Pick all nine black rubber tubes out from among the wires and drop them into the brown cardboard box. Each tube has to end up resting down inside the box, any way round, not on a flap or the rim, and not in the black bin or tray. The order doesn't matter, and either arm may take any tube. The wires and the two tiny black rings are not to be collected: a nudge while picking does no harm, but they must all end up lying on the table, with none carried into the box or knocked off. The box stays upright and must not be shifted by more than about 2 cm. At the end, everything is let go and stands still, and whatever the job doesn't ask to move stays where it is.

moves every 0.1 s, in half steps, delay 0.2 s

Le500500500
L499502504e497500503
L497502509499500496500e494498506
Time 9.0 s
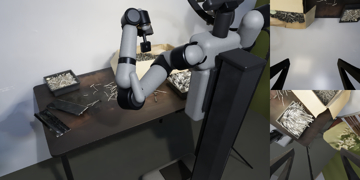C535 R606594550485595527536480591089e672548488 L499593494466561572410502456089e499616402

L492502513500500494500e490496509
L489502518499502492500e489496512
L490502522499502490500e484492516
L489502525498502488500e482490516
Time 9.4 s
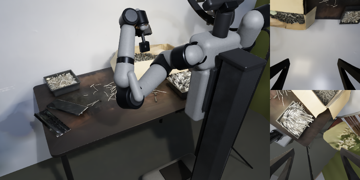C535 R606594550485595527536480591089e672548488 L497595496469563571410504457089e497616403

L488502529498502488500e481490519
L488506533496500487500e480488521
L488506535496500487500e478486524
L487510538496502487500e478484524
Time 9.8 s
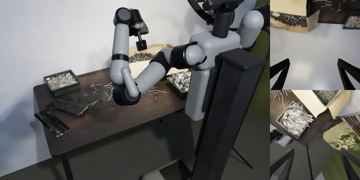C535 R606594550485595527536480591089e672548488 L495597501475568569410510458089e494614407

L488512540495502485500e478484524
L492516539491502486500e477480526
L494516540491500486500e478478528
L494520540490500489500e480478528
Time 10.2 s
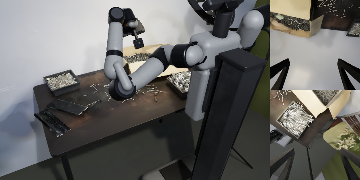C535 R606594550485595527536480591089e672548488 L492602509484575565411518458089e490612412

L498524539490500489500e481476527
L502526537487500487500e481474527
L503530535486500488500e483472526
L502532531487500492500e485470524
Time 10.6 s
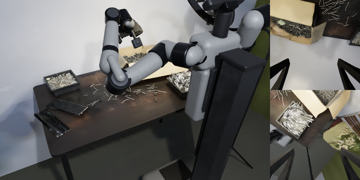C535 R606594550485595527536480591089e672548488 L492609517492582557413522457089e486608417

L507534527485500492500e486470521
L507540521483500493500e488470523
L507538516484498495500e492470520
L508540512484498495500e493468517
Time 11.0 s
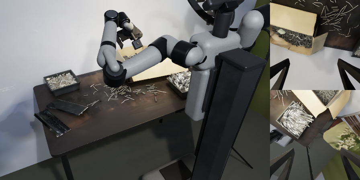C535 R606594550485595527536480591089e672548488 L494619522499589546414523454089e483603422

L510544505482498497500e494468515
L509542501483498499500e495468512
L511542496485498499500e497470511
L508540491485496499500e499470509
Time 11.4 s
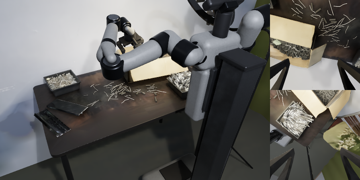C535 R606594550485595527536480591089e672548488 L496631523502595532415519451089e481597426

L508542485484496501500e501472508
L506540481484498501500e502472506
L506536479485498501500e502474506
L504532480486498502500e503476503
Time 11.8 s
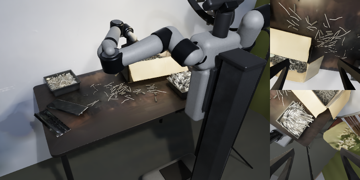C535 R606594550485595527536480591089e672548488 L499642519503598519415512449089e481592427

L505530477489498504500e503478503
L503526478490498503500e504480499
L503524478490496503500e504480499
L504522480490498501500e504484501
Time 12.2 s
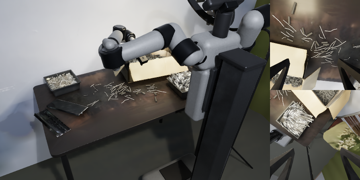C535 R606594550485595527536480591089e672548488 L501650514502600508415506447089e482588428

L501514483492498502500e504486499
L499510490e504488499
L501508491498498501500e501492497
L500504494e502496499
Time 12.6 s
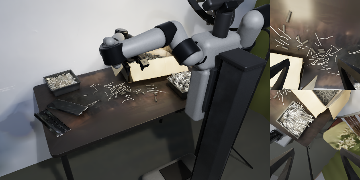C535 R606594550485595527536480591089e672548488 L502655509500600501416501446089e483585428

Le500498500
hold
L501498504
L501498504
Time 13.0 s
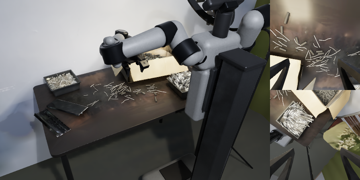C535 R606594550485595527536480591089e672548488 L501656507500600499416500446089e483584427

hold
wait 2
L525514513500504500460
L548530524500506500460
L579550537500512500460
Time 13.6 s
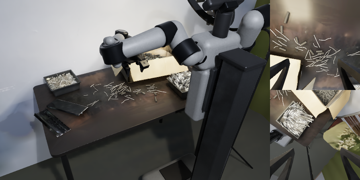C535 R606594550485595527536480591089e672548488 L502656508500600500416500445082e483586428

L594564543499514498471
L603576546499518498487e512588574
L598582550499518498500e522578579
L579584548502516499500
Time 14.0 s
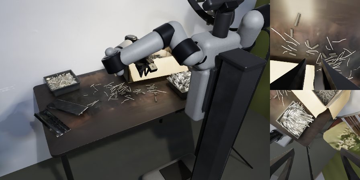C535 R606594550485595527536480591089e672548488 L517667515499600499412499452026e483600437

L569582551504514501500
L548586524500510500500
L534588501497508497500e523538526
L510566499e511512515
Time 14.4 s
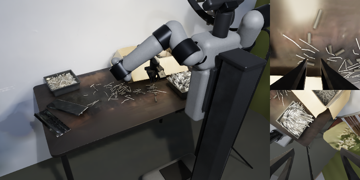C535 R606594550485595527536480591089e672548488 L531684525498600501408499461024e488615450

L497548505
L499520509
L503506503
hold
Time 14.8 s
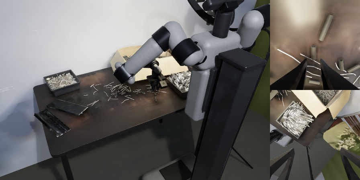C535 R606594550485595527536480591089e672548488 L533696524498600500407498463024e491621453

hold
L503516495
L503530491
L501536489
L502530493
